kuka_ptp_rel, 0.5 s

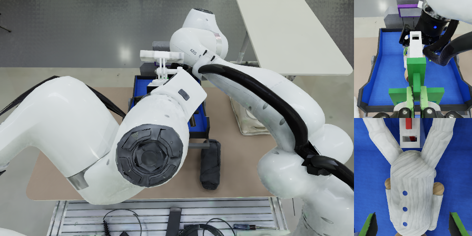R joints 35 25 -8 -72 26 92 31, 533 5 234, -24 31 -92, -12 -95 -29, 86. L joints -17 -32 -34 -113 23 118 -58, 346 16 470, 76 -2 -65, -2 -100 0, 9. Camera 0 2 897, 55 -3 -83, -2 -100 3

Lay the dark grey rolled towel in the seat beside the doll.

R: PTP_REL {A1 -0.15, A2 -7.34, A3 -2.21, A4 -6.36, A5 -7.00, A6 2.19, A7 -5.32}
R: GRIP(85.8)
L: GRIP(0.1)
